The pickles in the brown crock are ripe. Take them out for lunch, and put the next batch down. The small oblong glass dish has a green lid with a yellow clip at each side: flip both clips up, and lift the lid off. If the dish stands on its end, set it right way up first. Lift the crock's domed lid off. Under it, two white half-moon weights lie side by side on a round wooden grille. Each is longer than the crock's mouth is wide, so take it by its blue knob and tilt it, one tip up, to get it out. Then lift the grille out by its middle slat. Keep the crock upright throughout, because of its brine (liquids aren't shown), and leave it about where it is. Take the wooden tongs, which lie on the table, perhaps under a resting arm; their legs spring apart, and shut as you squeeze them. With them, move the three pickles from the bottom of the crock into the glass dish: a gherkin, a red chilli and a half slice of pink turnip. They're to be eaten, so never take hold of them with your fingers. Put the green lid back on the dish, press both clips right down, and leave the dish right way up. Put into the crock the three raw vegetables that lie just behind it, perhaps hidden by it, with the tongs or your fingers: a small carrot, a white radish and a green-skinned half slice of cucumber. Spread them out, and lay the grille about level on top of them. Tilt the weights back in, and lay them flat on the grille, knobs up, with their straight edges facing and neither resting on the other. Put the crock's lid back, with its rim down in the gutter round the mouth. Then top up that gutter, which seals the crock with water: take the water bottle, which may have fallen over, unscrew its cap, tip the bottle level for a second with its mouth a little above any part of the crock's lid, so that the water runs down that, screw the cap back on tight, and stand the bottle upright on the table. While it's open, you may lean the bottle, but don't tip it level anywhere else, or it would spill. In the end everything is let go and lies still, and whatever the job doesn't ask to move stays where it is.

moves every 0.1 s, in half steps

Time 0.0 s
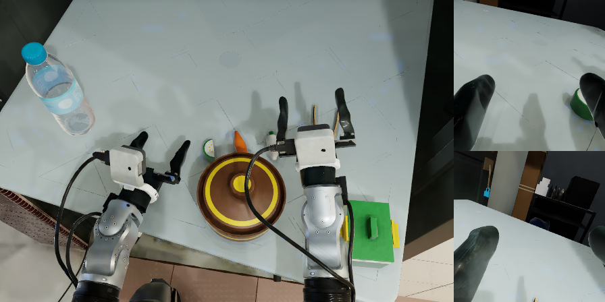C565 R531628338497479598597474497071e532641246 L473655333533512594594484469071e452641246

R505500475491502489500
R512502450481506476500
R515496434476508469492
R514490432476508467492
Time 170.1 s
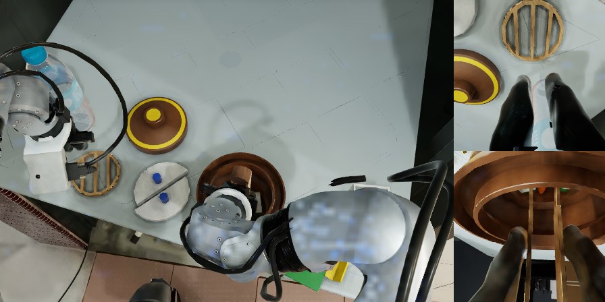C565 R505647306518581555405500530025e532584274 L440643323500599515401501489011e437587280

R502508496
R501508494
R502508496498498498514
R502508498
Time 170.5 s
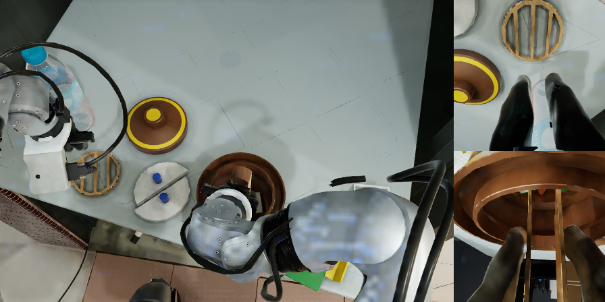C565 R505647306517581555404501529032e532585274 L440643323500599515401501489011e437587280

R502506500498500498496
R500498502500500500489
R500498502500500500494
hold
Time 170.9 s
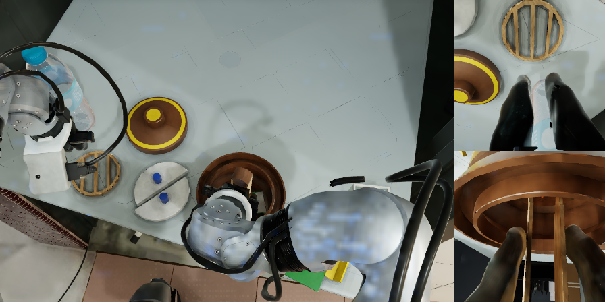C565 R505648306518582555404501529028e532585274 L440643323500599515401501489011e437587280

hold
R500470498
R500442496
R497406494
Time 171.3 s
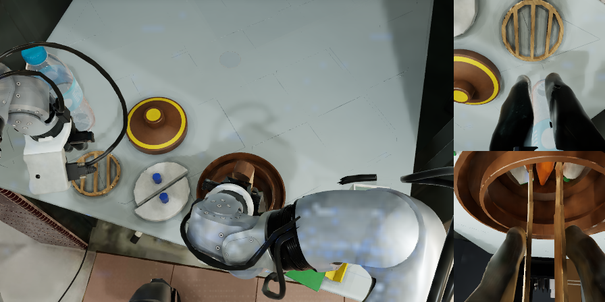C565 R505641306518581556405501530028e533580273 L440643323500599515401501489011e437587280

R495388493
R495394494499504506500
R498410498499508512500
R505448507502518520500
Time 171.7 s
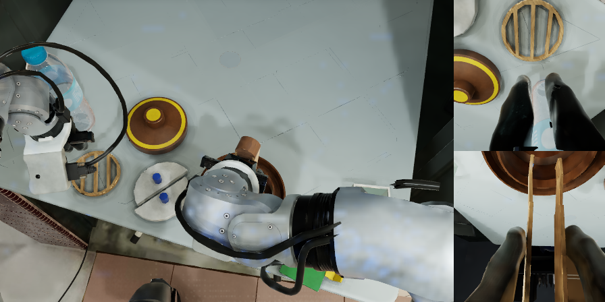C565 R506624306517582555406497533028e537571267 L440643323500599515401501489011e437587280

R510476515503526528500
R512494521506530532500
R513494523508532533500
R513494525510532533500
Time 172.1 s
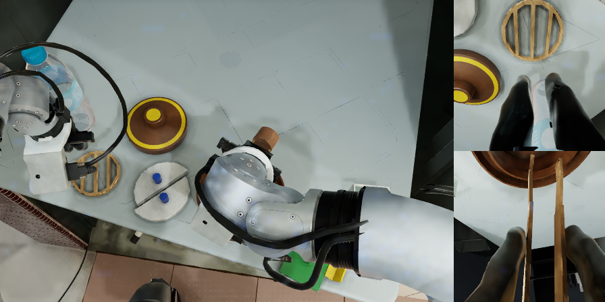C565 R509623309513583555415481549028e541573266 L440643323500599515401501489011e437587280

R513494525508534533500
R515494524508534533500
R515492524510534533500
R515492524510534533500
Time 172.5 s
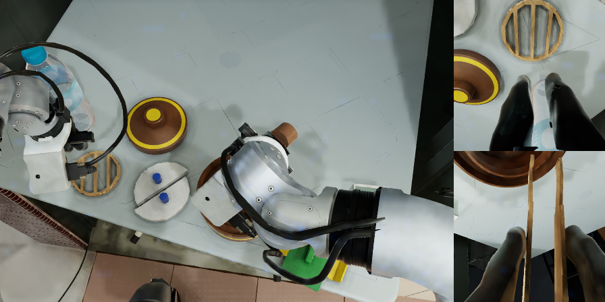C565 R512623312508583556432464563028e545576266 L440643323500599515401501489011e437587280

R513492525510532533500
R513490525510532533500
R515488524510534533500
R513488525510534535500
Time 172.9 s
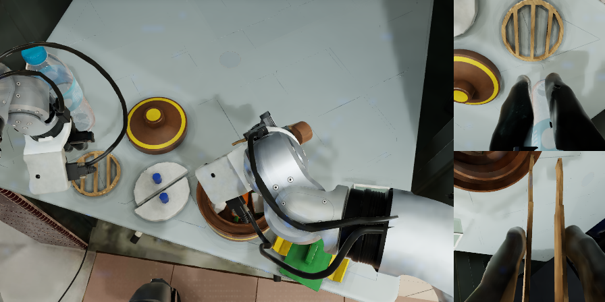C565 R514623315504582557450452572028e547579266 L440643323500599515401501489011e437587280

R515490526510534535500
R515488526510532533500
R515486526512532533500
R515486524512534533500
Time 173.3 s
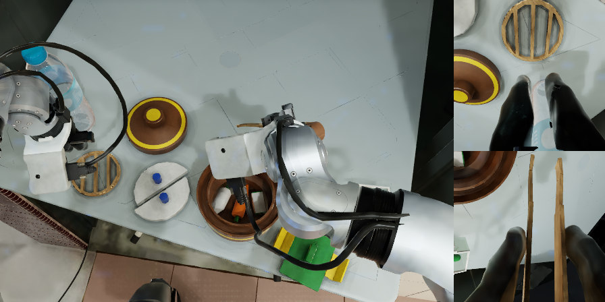C565 R517624319500580560479441578028e549584267 L440643323500599515401501489011e437587280

R515486524512534533500
R515486526512534533500
R513486527510532533500
R513486527510532535500
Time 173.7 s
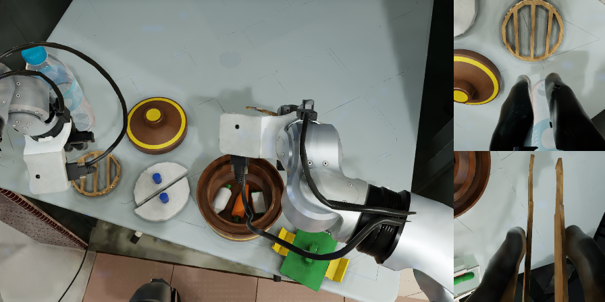C565 R520624323498577564506437577028e550589267 L440643323500599515401501489011e437587280

R513484525512532533500
R513484525512532533500
R513482525512532533500
R515484524512532533500
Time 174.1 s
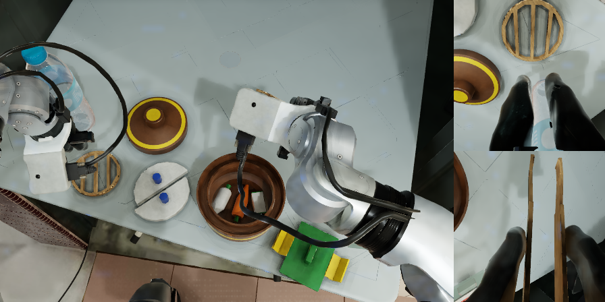C565 R523624326497574567533437570028e550594268 L440643323500599515401501489011e437587280

R515482524512532533500
R517486524512534533500
R517486524510534533500
R517494524510534533500
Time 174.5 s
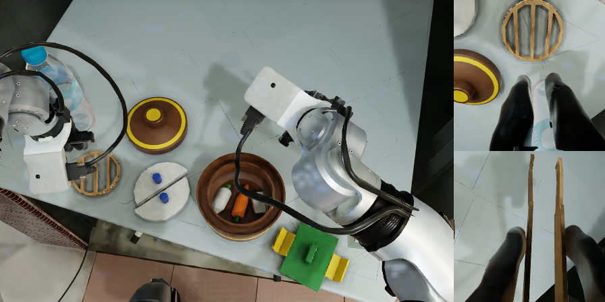C565 R525625330497571571558444559028e549601269 L440643323500599515401501489011e437587280

R519498524512532533500
R519508524512532533500
R521510528514534531500
R521518528514534531500
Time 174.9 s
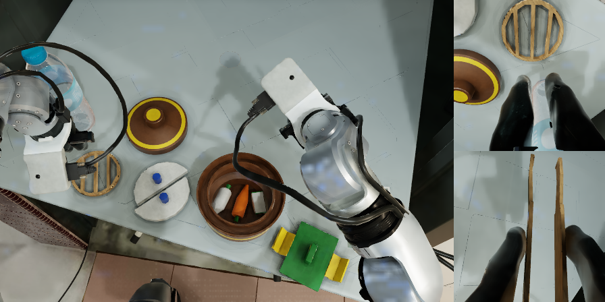C565 R528630334498568573578455544028e546610269 L440643323500599515401501489011e437587280

R523526526514534531500
R523534526514534531500
R523538528514534531500e481544488
R523546528513534529500e480542486
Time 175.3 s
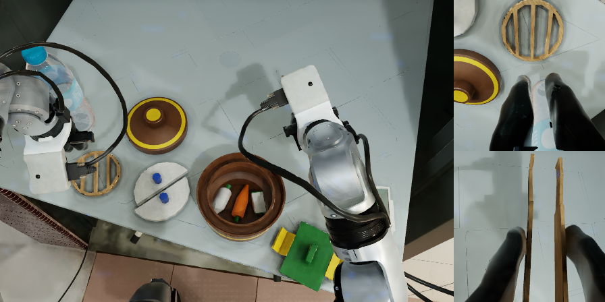C565 R532640337502565576592470523028e541620266 L440643323500599515401501489011e437587280

R515554528514530531500
R509558527514528531500
R515558528514530531500
R517552528513530527500
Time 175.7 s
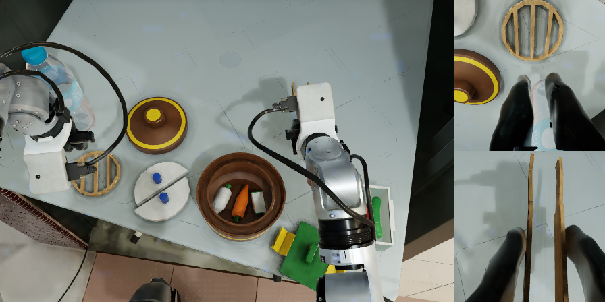C565 R534652340504563578599486507028e537626264 L440643323500599515401501489011e437587280

R515546524513526523500
R510536521510520517500
R504514516509510509500
R499510512508504503500
